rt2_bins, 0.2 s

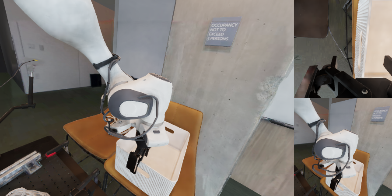R 441 -272 151, -1 7 -100, 99 14 0, 87. Camera 157 -441 541, 80 51 -33, 57 -81 14

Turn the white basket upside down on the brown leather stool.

0 128 128 123 128 128 128 0
